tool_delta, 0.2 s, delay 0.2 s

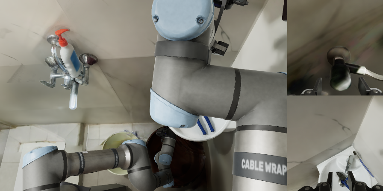R 100 467 328, 25 87 43, 87 0 -50, 28. L 58 1344 382, 26 17 95, 55 -83 0, 61. Camera 904, -11 92 37, 99 12 0

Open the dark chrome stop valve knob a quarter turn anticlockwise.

R500500500500500500501 L500501490500500500501
